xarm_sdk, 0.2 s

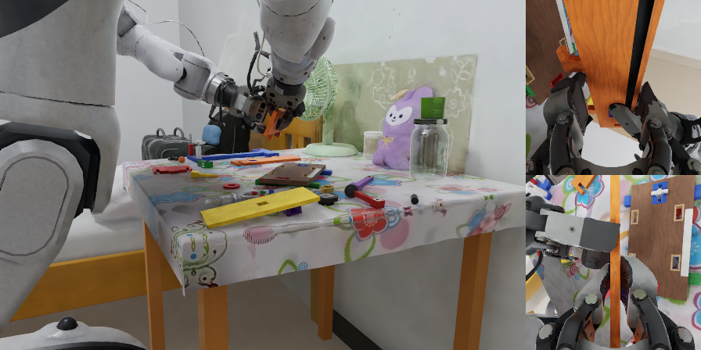R 385 -10 142, 21 72 -67, 71 -58 -40, 8. L 398 19 142, 59 -70 -40, 34 -24 91, 52. Camera -22 -813 207, 41 89 -20, 91 -42 0
right.set_servo_cartesian([385.3, -10.4, 141.8, -148.8, -38.9, 29.6])
right.set_gripper_position(59)
left.set_servo_cartesian([398.4, 19.1, 142.2, 113.9, 5.5, 42.4])
left.set_gripper_position(367)

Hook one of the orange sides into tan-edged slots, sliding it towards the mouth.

right.set_servo_cartesian([385.3, -10.4, 142.9, -148.7, -39.0, 29.7])
right.set_gripper_position(0)
left.set_servo_cartesian([398.3, 19.2, 142.1, 113.9, 5.5, 42.4])
left.set_gripper_position(469)
